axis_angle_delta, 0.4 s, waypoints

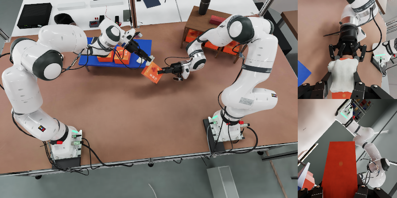R 342 -116 171, -24 95 19, -65 -30 70, 50. L 396 -61 242, -33 -70 -63, -65 -32 69, 42. Camera -320 -10 1136, 43 -3 -90, -10 -99 -2

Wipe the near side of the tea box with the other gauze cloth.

right position: 0.3 0.2 0.5; rotation: 1.00 -0.03 0.01 1.2; gripper: 1.1
left position: -7.1 6.5 -3.2; rotation: 0.87 0.18 -0.46 1.2; gripper: 0.2
